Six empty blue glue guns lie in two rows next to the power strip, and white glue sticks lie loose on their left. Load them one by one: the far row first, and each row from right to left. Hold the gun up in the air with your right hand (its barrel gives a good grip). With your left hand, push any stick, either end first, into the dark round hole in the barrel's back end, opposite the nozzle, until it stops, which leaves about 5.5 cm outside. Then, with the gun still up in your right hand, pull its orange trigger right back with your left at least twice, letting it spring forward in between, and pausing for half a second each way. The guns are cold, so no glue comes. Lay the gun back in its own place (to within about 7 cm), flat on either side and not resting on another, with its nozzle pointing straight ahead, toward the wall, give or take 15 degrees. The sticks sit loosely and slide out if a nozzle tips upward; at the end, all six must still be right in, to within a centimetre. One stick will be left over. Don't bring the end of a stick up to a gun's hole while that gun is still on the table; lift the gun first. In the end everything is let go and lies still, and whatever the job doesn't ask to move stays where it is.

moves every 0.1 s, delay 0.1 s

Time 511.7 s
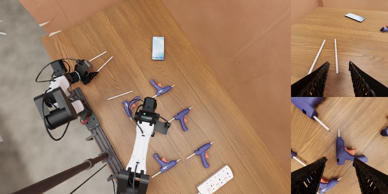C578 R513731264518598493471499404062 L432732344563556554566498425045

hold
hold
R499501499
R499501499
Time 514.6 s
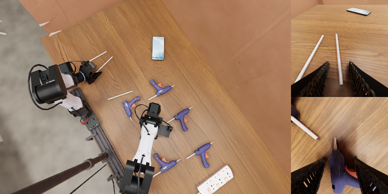C578 R518746261519598494469500405062 L434745349563554556566500425045

R504510497 L500508497496499500500
R504510497 L500506497496498500500
R504510497 L500506497496498500500
R504510497 L500507497496499500500
R504510497 L500506497497499500500
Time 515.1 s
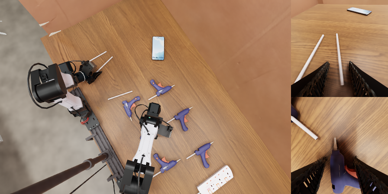C578 R518746261519598494469500405062 L434745349564554555566499425045

R504510497498501500460 L500506497497499500460
R504510497498501500460 L500505497497499501460
R503509494497501501460 L499505498498499501480
R502509493496500501469 L498505498498498502495
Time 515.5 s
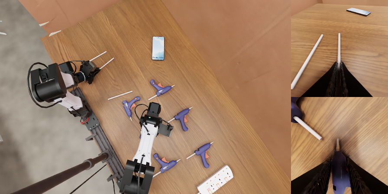C578 R519746263520598496469502405031 L435745349564554555566498425006

R502510493496501501469 L498505498498499502495
R502509493496501501469 L498505498498499501495
R502501493496501501490 L498496498
R502493493496501501490 L499488498
R502479494497501501490 L498473499
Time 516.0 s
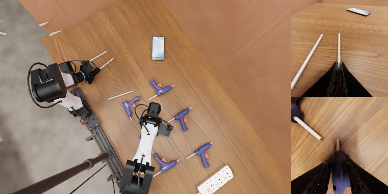C578 R518746259519598491469497405031 L435745347564557552566493425006

R504464501 L497459504504499502495
R506466509504500499490 L497463510507500502495
R508471516508500498490 L498471514510501501495
R507476514508501498490 L500483510507502499495
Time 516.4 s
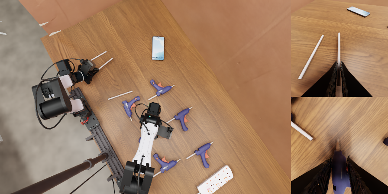C578 R518743258518597486469492405031 L433739347561559553568496427006

R507477512507501499490 L502486506505502498495
R507477513507501499490 L502485506505502497495
R507478513507501498490 L502484507506502497495
R505482511507500499490 L503485506506502497495
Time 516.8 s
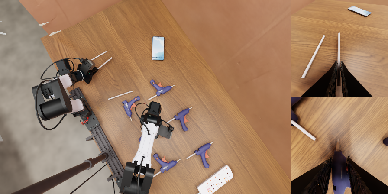C578 R519740259518598489469495405031 L433738347560559553568497427006

R502489505504500499490 L504489504504502497495
R501496502 L503493502503502497495
L501496501
hold
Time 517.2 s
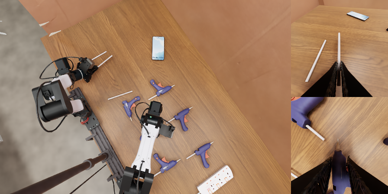C578 R519737261519598492469499405031 L434735348563555554566497425006

hold
hold
hold
hold
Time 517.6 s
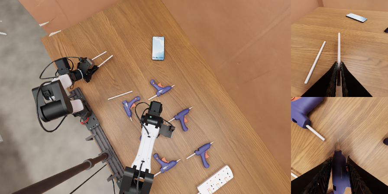C578 R519737261519598492469499405031 L435735348564555554566497425006

hold
hold
hold
R502491500504500500490 L501488498499501501495
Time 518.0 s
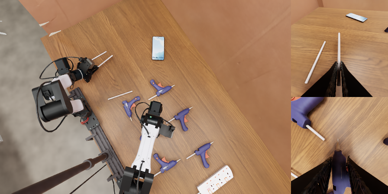C578 R519737261519598492469499405031 L434735348564555554566498425006

R504481500508500500490 L503475496499503501495
R508475497512501500490 L508466489502507502495
R511475494514500500490 L513466483505509502495
R511482488512500501490 L518469476505511501495
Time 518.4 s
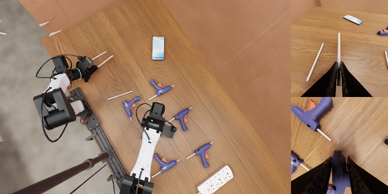C578 R523728262521597508467515407031 L437726343567557548562494422006

R505495488506499501490 L514479484505509501495
R504497489506499502490 L516481483505510501495
R505496490508499502490 L521482475502511500495
R509490488511499501490 L525479469503513500495
